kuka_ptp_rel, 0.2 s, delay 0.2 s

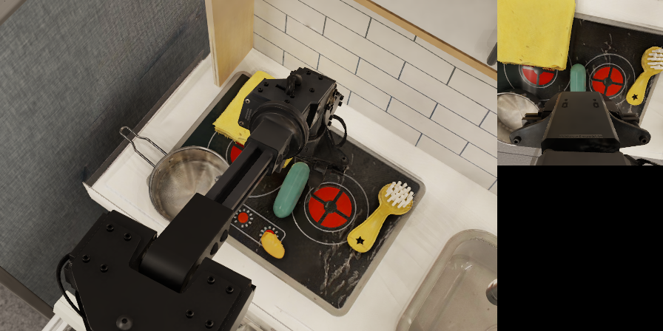R joints 10 16 14 0 60 -3, 328 59 78, -1 -1 -100, 22 -98 1, 35. Camera 59 -80 765, 31 24 -92, 61 -79 0

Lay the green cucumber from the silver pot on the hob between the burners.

END
